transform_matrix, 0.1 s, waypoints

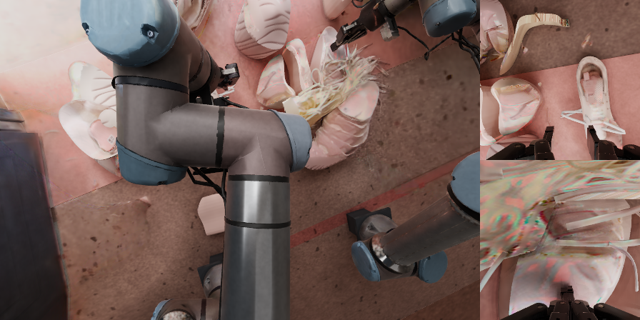R 747 -275 123, -17 37 -91, 0 93 38, 0. L 660 179 307, -1 -25 -97, 1 97 -25, 40. Camera 547 210 795, -15 -9 -98, -25 -96 12
right matrix: -0.985 0.002 -0.174 0.747 -0.063 0.927 0.370 -0.275 0.162 0.376 -0.913 0.123; gripper: 0.000
left matrix: -1.000 0.010 -0.007 0.660 0.011 0.967 -0.254 0.179 0.005 -0.254 -0.967 0.307; gripper: 0.040

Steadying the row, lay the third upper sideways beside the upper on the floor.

right matrix: -0.985 0.001 -0.174 0.747 -0.065 0.926 0.371 -0.275 0.162 0.377 -0.912 0.123
left matrix: -1.000 0.005 -0.005 0.723 0.006 0.986 -0.167 0.101 0.004 -0.167 -0.986 0.307
